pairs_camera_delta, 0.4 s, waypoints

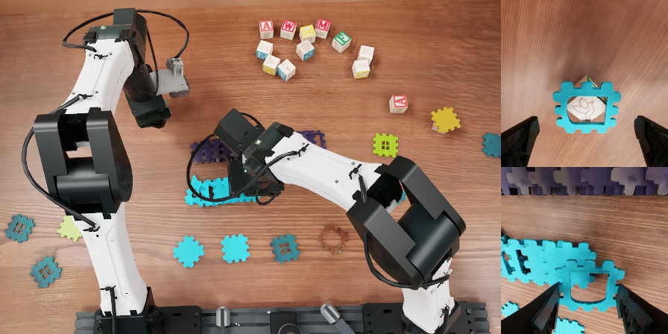R -5 44 881, -19 32 93, 98 -2 21, 52. L -213 -126 925, 3 31 95, 41 86 -29, 79. Camera 887, -3 -31 -95

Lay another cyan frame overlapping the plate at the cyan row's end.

R: position x=-4 y=-1 z=+12 rotation rx=-0.1 ry=+0.5 rz=-0.2 grip=-4 | L: position x=+3 y=+2 z=+10 rotation rx=-1.2 ry=-0.1 rz=+0.1 grip=+1
